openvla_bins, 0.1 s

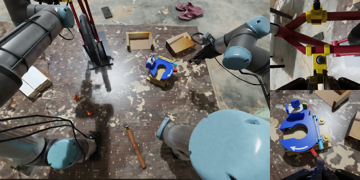R 342 -177 677, -29 14 95, 62 -73 30, 0. L -422 -502 611, 2 -49 87, 15 86 48, 13. Camera 780, 2 -36 -93

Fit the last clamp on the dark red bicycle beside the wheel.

128 128 128 128 128 128 1 129 127 128 128 128 128 1
